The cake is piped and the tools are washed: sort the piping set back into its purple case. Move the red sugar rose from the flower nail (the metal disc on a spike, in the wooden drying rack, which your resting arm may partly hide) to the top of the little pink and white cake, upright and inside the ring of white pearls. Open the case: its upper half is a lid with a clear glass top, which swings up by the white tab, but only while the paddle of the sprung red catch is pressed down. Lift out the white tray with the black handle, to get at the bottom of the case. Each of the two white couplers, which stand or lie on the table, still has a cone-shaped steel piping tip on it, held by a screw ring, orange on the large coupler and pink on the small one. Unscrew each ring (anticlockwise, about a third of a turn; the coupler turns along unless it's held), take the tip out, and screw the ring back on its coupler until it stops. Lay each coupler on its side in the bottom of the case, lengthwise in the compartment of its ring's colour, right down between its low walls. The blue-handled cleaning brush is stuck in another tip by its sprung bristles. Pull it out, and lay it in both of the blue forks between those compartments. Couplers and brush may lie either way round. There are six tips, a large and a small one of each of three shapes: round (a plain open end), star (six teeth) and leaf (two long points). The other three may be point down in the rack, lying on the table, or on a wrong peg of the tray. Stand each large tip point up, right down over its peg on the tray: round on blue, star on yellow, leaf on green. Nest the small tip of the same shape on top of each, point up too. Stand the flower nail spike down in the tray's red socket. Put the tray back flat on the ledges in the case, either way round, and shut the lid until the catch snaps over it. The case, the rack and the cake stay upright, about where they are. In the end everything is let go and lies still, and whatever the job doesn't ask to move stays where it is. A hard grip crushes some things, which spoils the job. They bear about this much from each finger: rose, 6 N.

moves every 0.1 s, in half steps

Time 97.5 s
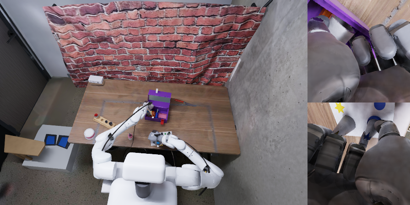C556 R509862388519597517568500426015e600794307 L497857457476597505517500598043e424790360

R500500500500500500488
R500500500500500500488
R500500500500500500488
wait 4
R500480500 L500500500500500500514
R500460500 L500500500500500500513
R500436511 L500500500500500500513
R501424522
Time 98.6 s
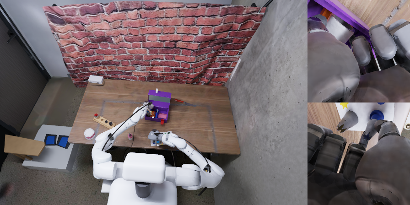C556 R509854387519597515568499427015e601793309 L497857457476597505517500598049e424790360

R502430527
R498446545 L500480500
R498456562 L500460500
R498462566 L500450504
R501504548 L488442503502498494500
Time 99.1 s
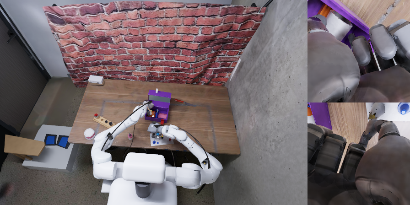C556 R508843399518597517568500427015e599791318 L497850456476597504518500598049e421789359

R500542530 L474442495502494490500
R502540510 L453464487503490484500
R501514503 L445488477502490479500
L436502473502490479500
L436500473504488480500
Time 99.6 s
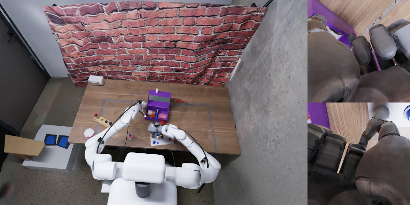C556 R508849401519597516568500426015e597792319 L486845453489599505510496599049e409790352

L437498475505488478500
L437500473503488477500
L434500476504488480500
L434500476504488480500
L433500474502488479500
